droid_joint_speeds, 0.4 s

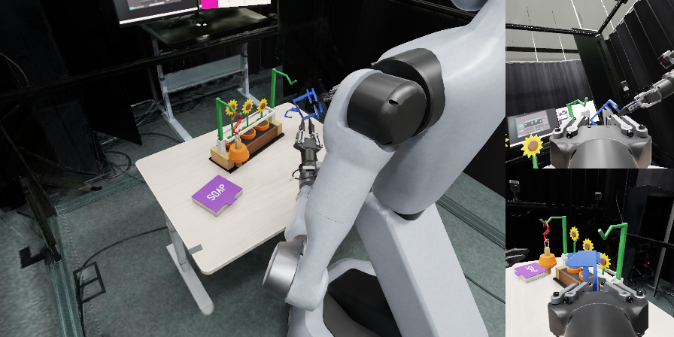R joints -53 30 -1 92 46 11 -41, 500 -178 208, 54 82 -21, 84 -53 9, 6. L joints 69 -62 18 -95 14 -34 -31, 398 -38 222, 76 -54 35, -47 -84 -26, 23. Camera -252 611 825, 62 -41 -67, -56 -83 -1

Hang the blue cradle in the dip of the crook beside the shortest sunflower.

[-0.24, 0.22, 0.12, -0.23, 0.48, 0.42, -0.46, 1.00, 0.00, -0.07, 0.03, 0.02, -0.04, -0.01, 0.00, 0.75]
